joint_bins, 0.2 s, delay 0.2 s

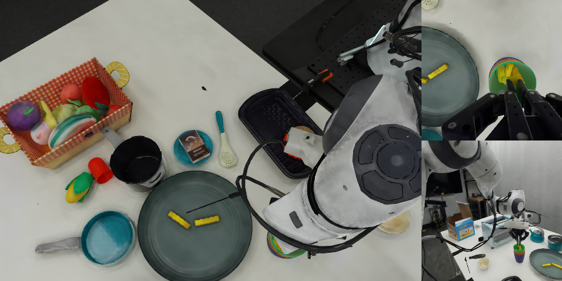R joints 8 17 5 -120 -6 136 -11, 558 127 151, -3 -5 -100, -49 87 -3, 10. Camera 764 124 756, -30 -34 -89, -76 65 1

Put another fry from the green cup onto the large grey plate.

128 127 128 127 127 129 129 0
